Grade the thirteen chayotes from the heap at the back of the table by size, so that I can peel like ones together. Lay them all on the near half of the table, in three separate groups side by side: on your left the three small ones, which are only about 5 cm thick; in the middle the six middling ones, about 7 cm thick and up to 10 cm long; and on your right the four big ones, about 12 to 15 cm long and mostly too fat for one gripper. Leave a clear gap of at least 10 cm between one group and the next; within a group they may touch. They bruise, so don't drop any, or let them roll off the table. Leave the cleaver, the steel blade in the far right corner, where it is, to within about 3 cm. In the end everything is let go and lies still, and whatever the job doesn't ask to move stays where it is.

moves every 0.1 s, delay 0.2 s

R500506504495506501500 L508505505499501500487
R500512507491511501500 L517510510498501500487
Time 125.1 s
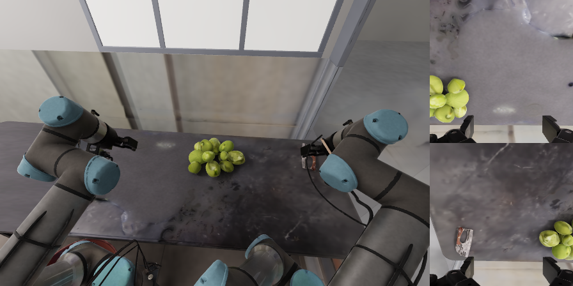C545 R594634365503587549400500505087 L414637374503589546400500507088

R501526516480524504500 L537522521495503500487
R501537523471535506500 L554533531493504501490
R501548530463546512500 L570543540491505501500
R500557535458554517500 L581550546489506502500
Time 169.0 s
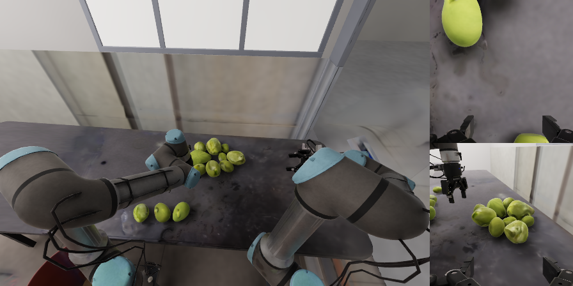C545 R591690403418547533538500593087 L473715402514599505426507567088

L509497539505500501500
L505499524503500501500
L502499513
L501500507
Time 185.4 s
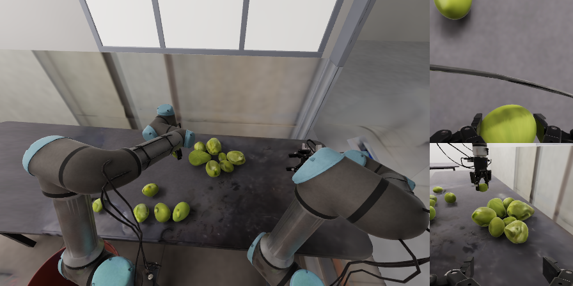C545 R591690403418547533538500593087 L441712427505600499448503586069

L389519448500488500490
L389520448500488500490
L389520447500488500490
L389520447500487500490
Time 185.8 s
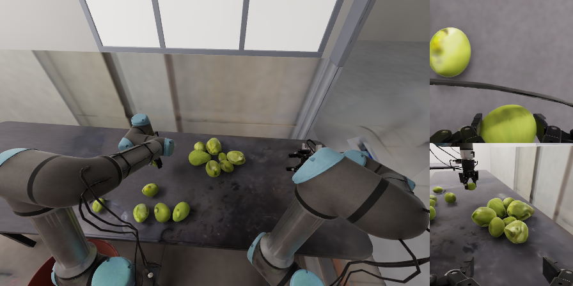C545 R591690403418547533538500593087 L414717414505600500440503580069

L390519447500487500490
L390519447500487500490
L394519449500488500490
L397518451500489500490
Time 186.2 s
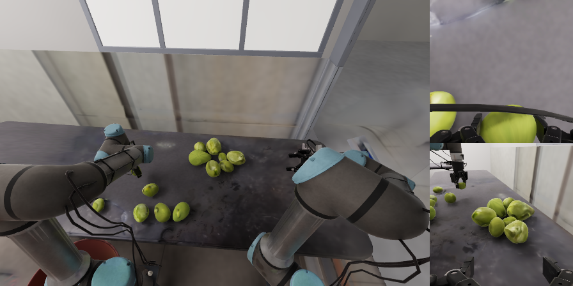C545 R591690403418547533538500593087 L387721401505600500432503573069

L413519458500491500490
L427521465500492500490
L451524475500495500490
L470526484500496500490
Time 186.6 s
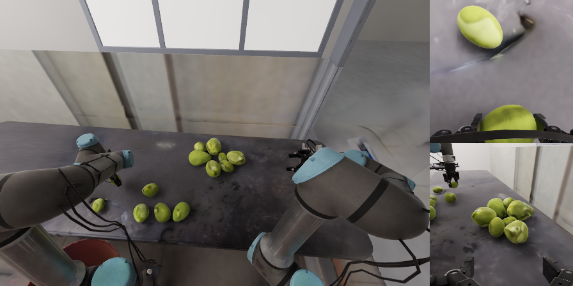C545 R591690403418547533538500593087 L364725390505600501426503567069

L484526491
L492526495
L496520497
L498514498
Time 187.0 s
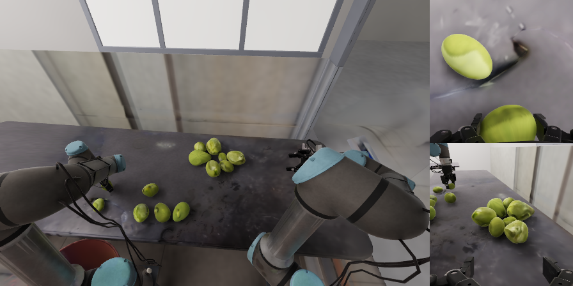C545 R591690403418547533538500593087 L357730387505600501424503565069

L499509499
L499505499
L500503499
hold
